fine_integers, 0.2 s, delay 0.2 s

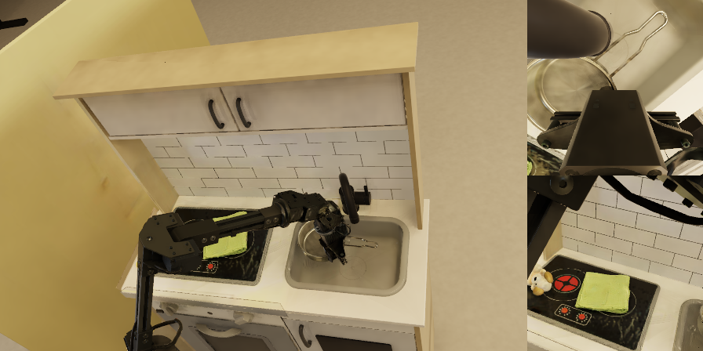R 278 -276 105, 2 0 -100, -75 -67 -2, 7. Camera -198 -502 916, 59 38 -71, 24 -93 -29
27795,-27604,10536,-28573,12774,-266,672

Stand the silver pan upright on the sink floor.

27984,-28623,5740,-29388,10808,-32,0
